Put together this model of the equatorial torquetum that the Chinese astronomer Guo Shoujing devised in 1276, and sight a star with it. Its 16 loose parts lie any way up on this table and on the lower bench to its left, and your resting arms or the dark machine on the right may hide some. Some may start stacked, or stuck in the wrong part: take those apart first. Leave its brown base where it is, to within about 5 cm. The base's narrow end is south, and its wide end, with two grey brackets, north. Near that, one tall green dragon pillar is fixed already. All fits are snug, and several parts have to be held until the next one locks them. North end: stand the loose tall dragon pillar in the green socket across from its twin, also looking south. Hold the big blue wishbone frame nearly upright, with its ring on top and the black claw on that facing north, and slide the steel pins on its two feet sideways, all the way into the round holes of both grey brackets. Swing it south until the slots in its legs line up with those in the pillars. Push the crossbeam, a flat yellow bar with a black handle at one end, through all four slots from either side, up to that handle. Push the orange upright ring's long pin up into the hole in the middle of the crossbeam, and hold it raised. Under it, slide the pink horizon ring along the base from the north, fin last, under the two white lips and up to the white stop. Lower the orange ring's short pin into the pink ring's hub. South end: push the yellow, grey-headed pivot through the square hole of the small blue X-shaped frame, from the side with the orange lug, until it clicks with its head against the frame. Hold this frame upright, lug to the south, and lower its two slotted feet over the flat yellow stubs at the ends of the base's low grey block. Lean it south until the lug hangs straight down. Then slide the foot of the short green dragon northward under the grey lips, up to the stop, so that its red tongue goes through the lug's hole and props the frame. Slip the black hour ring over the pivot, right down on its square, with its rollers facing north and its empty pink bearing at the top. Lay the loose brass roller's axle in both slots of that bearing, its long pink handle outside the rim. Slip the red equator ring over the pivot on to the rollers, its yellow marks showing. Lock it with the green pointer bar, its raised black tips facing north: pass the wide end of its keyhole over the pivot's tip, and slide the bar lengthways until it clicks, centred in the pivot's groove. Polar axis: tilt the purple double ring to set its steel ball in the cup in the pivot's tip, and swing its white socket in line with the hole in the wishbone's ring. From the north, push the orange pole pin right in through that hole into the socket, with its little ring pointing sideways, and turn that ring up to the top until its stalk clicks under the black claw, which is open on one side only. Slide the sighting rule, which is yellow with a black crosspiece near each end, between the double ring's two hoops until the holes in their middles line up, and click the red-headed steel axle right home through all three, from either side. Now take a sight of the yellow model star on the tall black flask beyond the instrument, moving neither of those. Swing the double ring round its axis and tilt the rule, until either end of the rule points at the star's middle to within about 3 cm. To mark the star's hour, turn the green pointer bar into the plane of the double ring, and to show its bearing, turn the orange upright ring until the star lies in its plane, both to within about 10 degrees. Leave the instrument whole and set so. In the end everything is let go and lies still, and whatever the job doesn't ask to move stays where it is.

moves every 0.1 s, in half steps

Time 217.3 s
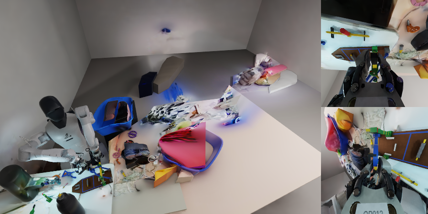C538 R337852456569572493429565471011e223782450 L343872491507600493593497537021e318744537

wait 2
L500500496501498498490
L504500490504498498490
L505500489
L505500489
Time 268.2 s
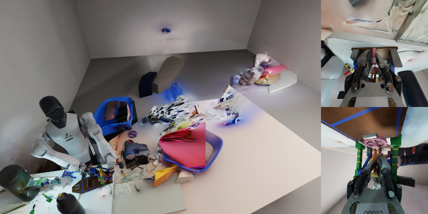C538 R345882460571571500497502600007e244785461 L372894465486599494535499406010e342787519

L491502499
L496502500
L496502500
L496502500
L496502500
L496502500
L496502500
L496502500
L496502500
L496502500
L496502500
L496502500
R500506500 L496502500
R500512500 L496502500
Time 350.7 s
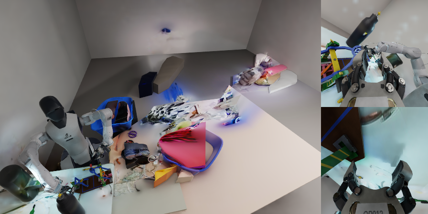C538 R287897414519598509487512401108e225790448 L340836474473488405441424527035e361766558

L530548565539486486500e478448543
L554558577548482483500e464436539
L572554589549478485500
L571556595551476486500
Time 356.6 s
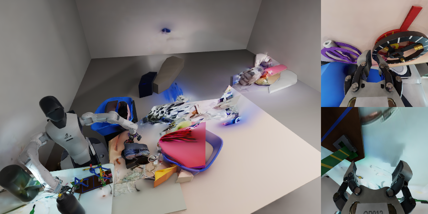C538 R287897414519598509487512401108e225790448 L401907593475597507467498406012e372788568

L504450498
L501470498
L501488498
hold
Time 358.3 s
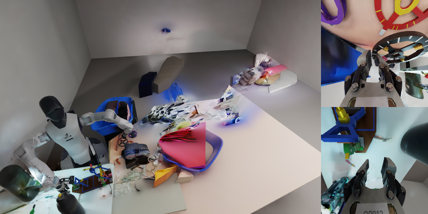C538 R297869415531595506541492409037e219776452 L375894588455588513505517402012e367776561

R557396572486436473500e453466509 L393458444514440523490
R545432603492442471500 L403462424504440524490
R542456627499450471500 L409464414499438525490
R541476635497450475500 L421466403494442525490
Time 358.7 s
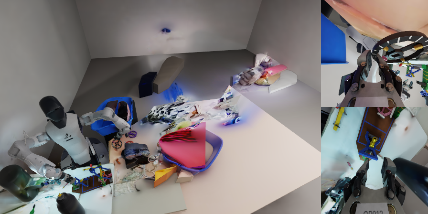C538 R306857435545588515570476432036e211772452 L358887571440579492543524413012e364770562

R552478630489448472500 L424464397492446525490e494474534
R563474627484442472500 L433460391489452526490e492474533
R570472623481440474500 L438454387489454526490
R577470615478440475500 L447450388491462527490
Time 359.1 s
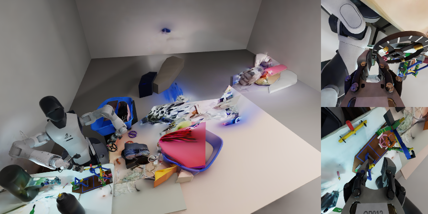C538 R318852459553582524584455469036e213772453 L346878549434567465566529431012e363765566

R579468612476438474500 L450444390489470529490
R583470609475438475500 L456442388491478527490
R584474608474438477500 L458440388492482525490
R574494601478448482500 L465446396492488521490e490486496
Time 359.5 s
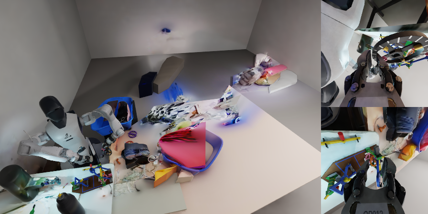C538 R333847481553578533578440515036e225773457 L339867528430552450571539441012e360762564

R560512593483458485500 L470454407495494516490e490488494
R537522570489472491500 L480468429496498510490
R524522550494484494500 L485478448497500505490
R511512523498492496500 L491490476
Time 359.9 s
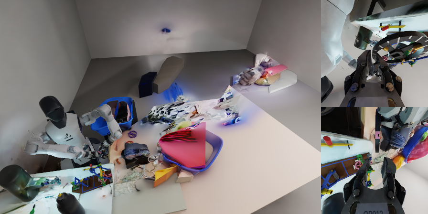C538 R339851493552577537570437533036e235775460 L336861515429546447570542442012e359760562

R506504509 L495496492
R504498500
hold
hold
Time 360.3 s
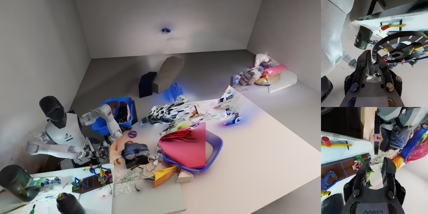C538 R340852494552577537570437534036e236775460 L336861514429546447570542442012e358760562

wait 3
R507512507
R516526512
R513522510
R511520505
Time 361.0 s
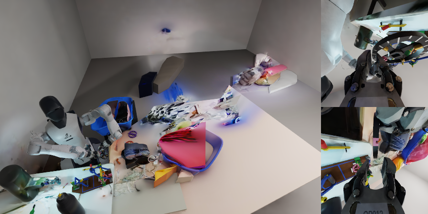C538 R342855496552577537569437534036e238777461 L336860514429546447570542442012e358760562

R512520503
R511522505
R508518502
R509514501
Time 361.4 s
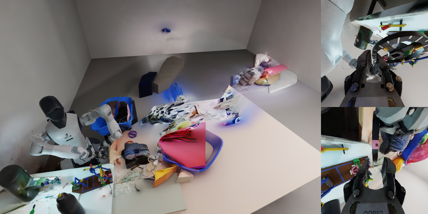C538 R344858497552577537569437534036e241779462 L336860514429546447570542442012e358760562

R506514501
R506514501
R506514501
R506512501
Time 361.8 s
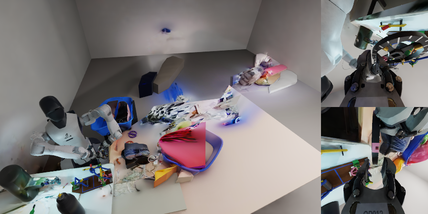C538 R346860498552577537569437534036e243781462 L336860514429546447570542442012e358760562

R504508498497502501463
R502504497497502501463
R499502497500500500476
R499502497500500500487
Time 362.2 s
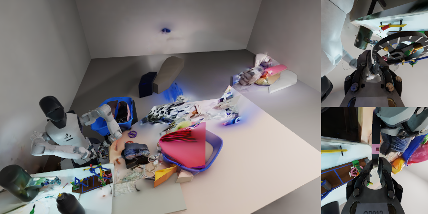C538 R346861499552577537569437534013e243781463 L336860514429546447570542442012e358760562

R499502497500500500487
R499500497500502500487
hold
hold
hold
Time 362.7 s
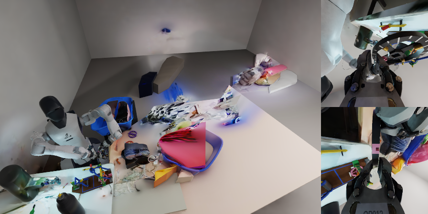C538 R346861499552577537570437534013e243781463 L336861514429546447570542442012e358760562

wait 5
L500500500500500500514
L500500500500500500511
L500502500500500500509
L502502501
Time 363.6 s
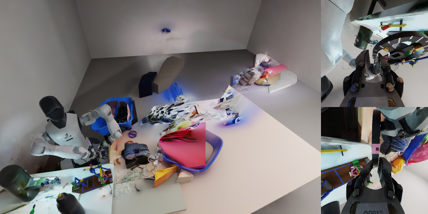C538 R346861498552577536570437534013e243781462 L336860514428546447570542442022e358760562

L502500501
L500500500
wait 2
L513492510
L525486520
L524488515
L522490511
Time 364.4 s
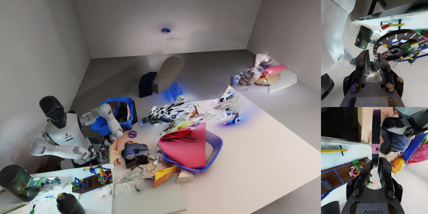C538 R346861498552577536570437534013e243781462 L339858517428546448569542442022e358759564

L520488513
L523490512
L518490509
L512494507
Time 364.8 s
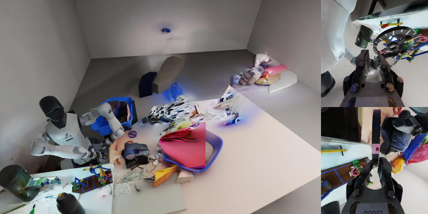C538 R346861498552577536570437534013e243781462 L342857519428546448569542442022e358758566

L512494507
L512494507
L515492507
L514492508
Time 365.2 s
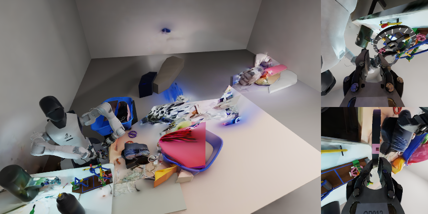C538 R346861498552577536570437534013e243781462 L344855521428546448569542442022e358758568

L509496505
L504500500
hold
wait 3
R482502506490500489490
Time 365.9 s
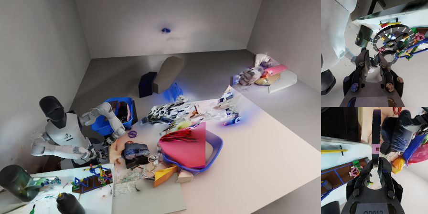C538 R346861498554577535569436534013e242780462 L345855521428546447570542442022e358758568

R464502509480502479490
R427506500471504471490
R407506483465504462490
R386508463464502459490
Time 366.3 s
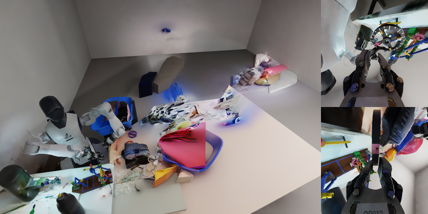C538 R333861495573566517552430548013e230774458 L345855521429546447570542442022e358758568

R378510454467500459490
R392504432482494472490
R406500417498488487490
R455484386521486508490
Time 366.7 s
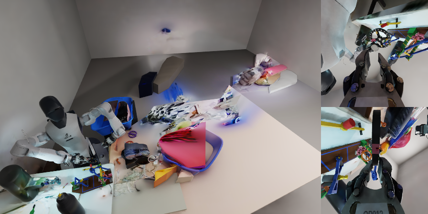C538 R313862483582555518536426557013e214771454 L345855521429546447570542442022e358758568

R487484384536486529490
R511472409526492518490
R525480398527498526490
R531498392534500544490
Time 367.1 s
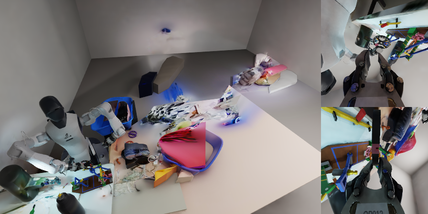C538 R314859464566565537551425542013e211774452 L345855521429546447570542442022e358758568

R544502370529504544490e594546496
R542512373523506540490
R524528384513506529490
R514532396507506516490
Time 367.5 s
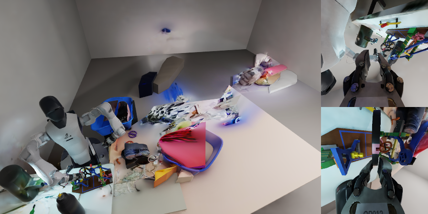C538 R320860441549573547569434530013e228785451 L345855521429546447570542442022e358758568

R502530424505504508490
R499524448
R498514476
R501508491
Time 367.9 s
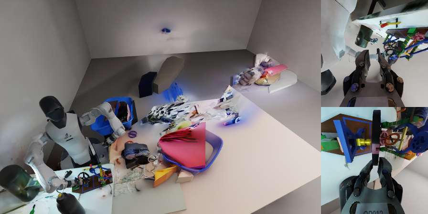C538 R320864432549574547571435528013e233795450 L345855521429546447570542442022e358758568

hold
hold
R501504503
R501504503
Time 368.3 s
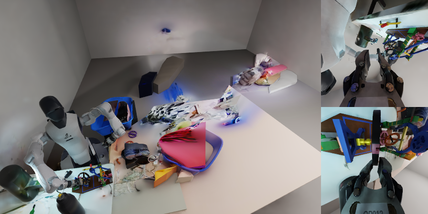C538 R320864432549574547571435528013e233795450 L345855521429546447570542442022e358758568

hold
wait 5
R494502499
R489506498
R489506495
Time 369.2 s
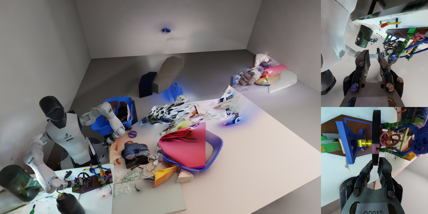C538 R319865432548574547571435528013e233795450 L345855521429546447570542442022e358758568

R491502495
R493502496
R493504496
R493504496
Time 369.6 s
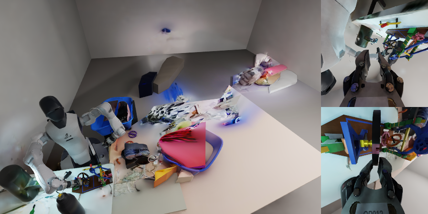C538 R318866432548574547571435528013e232795449 L345855521429546447570542442022e358758568

R493504493
R491504495e504494505
R495502497e506492506
R495502497
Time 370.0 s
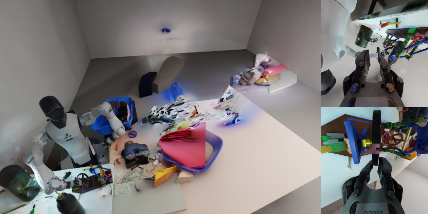C538 R317867431549574547571435528013e232794450 L345855521429546447570542442022e358758568

hold
hold
hold
R495502497
R490506496
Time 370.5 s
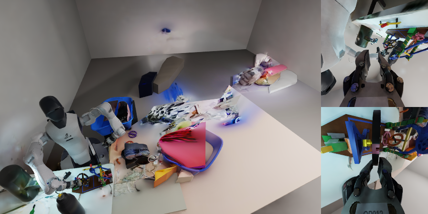C538 R317867431549574547571435528013e232794450 L345855521429546447570542442022e358758568

R487510494
R487510494
R487510494
R487512494
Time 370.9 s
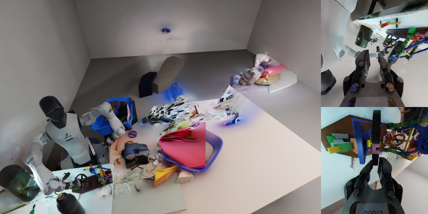C538 R315869430549574547571435528013e231794449 L345855521429546447570542442022e358758568

R490510494
R490510496
R490508496e505496503
R490508496e505496503
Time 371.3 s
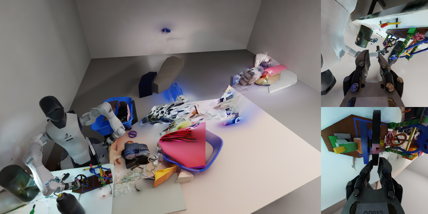C538 R313870429549573547570435528013e231795449 L345855521428546447570542442022e358758568

R490508496
R492508498
R493508496
R491508495
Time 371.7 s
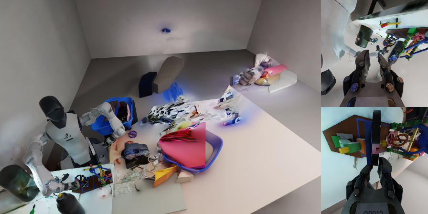C538 R312871429549574547571435528013e231794449 L345855521428546447570542442022e358758568

R493506496
R495504497
R497504498
R497504498
R497504498
R497504498
R497504498
R497502498
R498502499
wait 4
R497502501501500503514
R498502499501500503511
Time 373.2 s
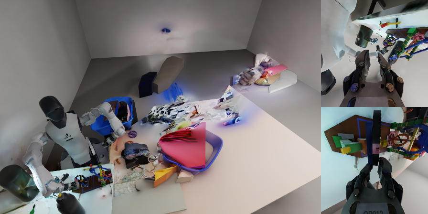C538 R311872428548574547571436528018e231795449 L345855521429546447570542442022e358758568

R498502499499500502509
R503498502
R502496504
R502496504
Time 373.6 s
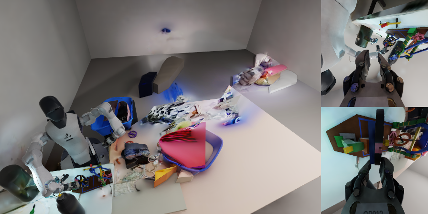C538 R311872428548574547572436528024e231795449 L345855521429546447570542442022e358758568

R502496504
R503496502
R503496502
R498486496
R490476489
R484466481
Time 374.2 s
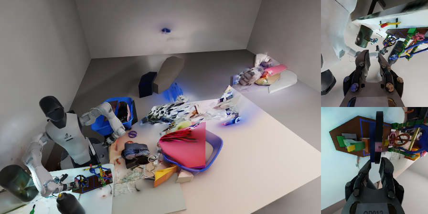C538 R309870427547574547572436528024e230794448 L345855521428546447570542442022e358758568

R481462477
R481460477
R484458476
R492472486
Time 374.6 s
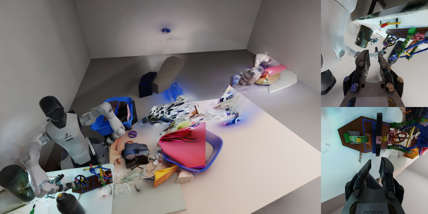C538 R305864423547574547572437528024e227792448 L345855521428546447570542442022e358758568

R500486493
R502494501
R503496502
R503496502
R503494502
R503494502
R503494502
R504494500
R504496500
R503496502
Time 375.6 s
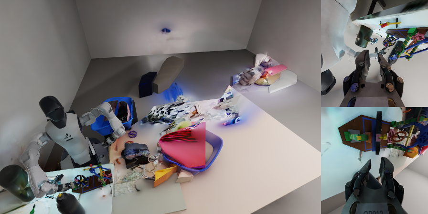C538 R305863422548575547572436528024e227791448 L345855521428546447570542442022e358758568

R503498502
R503498502
R503496502
R503496502
R503496502
R503496502
R503496502
R516474505498508496508 L503502499495514497507
R530450509493516496508 L503506499491530492507
R518446532488526493506 L508508495482544487500
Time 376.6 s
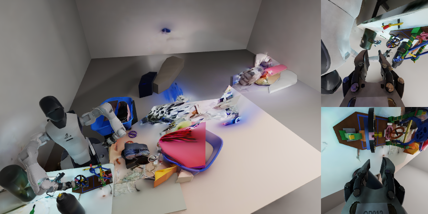C538 R308858423553575539573436524030e224784450 L344856522423547457562537430028e360760569

R502464543489524495500 L506506494486530492500
R482470571489532495500 L507506493483532490500
R489478549489524495500 L503504499488524493500e513516510
R469486577487530499500 L507504493482534487500e513518510
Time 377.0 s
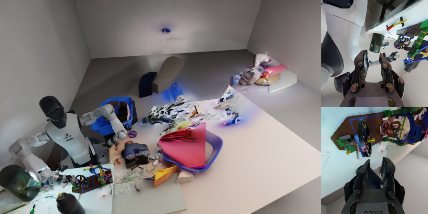C538 R306854432562576518575436514031e212767457 L345857522418549470546525415028e362764569

R460496588480550497500 L508510498473550479500
R455504604485544502500 L512510488465558476500
R466506590489532503500 L511514490466558475500
R480508563492524502500 L509514489468558476500e501506487
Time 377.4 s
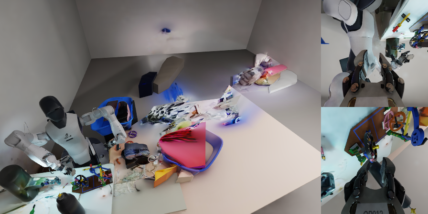C538 R299855447563577490577437497031e205755467 L346860523420559492510499400028e363766566

R485510552493518503500 L510514487469558474500e500504488
R487522553495524509500 L512518484468558476500
R486536562497530512500 L512518484471562478500
R476570555500530531500 L512522484473564479500
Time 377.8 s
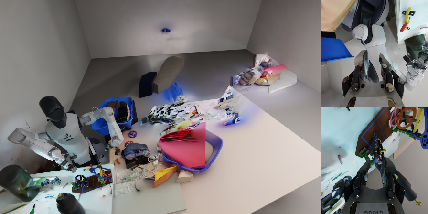C538 R296862456552582475580443482031e211753471 L348864523432573510465480408028e362766562

R466598540502532546500 L513522482474564482500
R454592514498530550500 L515524483473562483500
R444580496495526551500 L519526484473562483500
R450558486494518541500 L522526483470562484500
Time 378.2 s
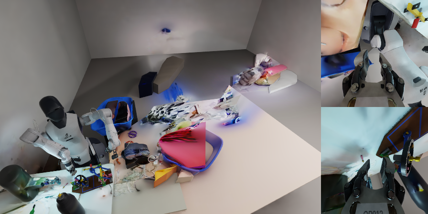C538 R286879458515593466589473464031e229757474 L353870521450584521426472439028e360765556

R460542485494512529500 L524528484469562486500
R466530486494510522500 L528528484466562486500
R471524489496508518500e521526485 L531526484466560486500e490486496
R476520490496506518500e514528478 L534526486467560485500e492486502
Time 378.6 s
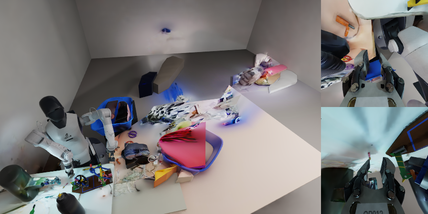C538 R278885454497592461590486459031e237762474 L361877519470594518405472485028e359764556

R478520494498506518500 L542530493468560483500
R480518495498504518500 L543532491470560484500
R477514488496504518500 L546532490471558482500
R478506486495504516500e508522484 L543532491478554482500
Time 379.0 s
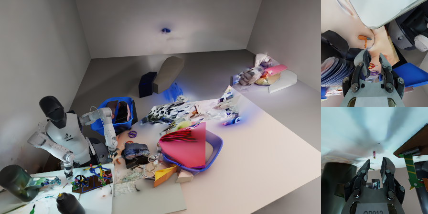C538 R274889453485591460590496456031e240766473 L372884517487599507405486528028e360764558

R482500487496502514500e500520477 L540532496483550482500
R495500497500502507500 L529528499488538488500
R505500503 L518524502494524491500
R506500506 L508514502498512496500e498502492
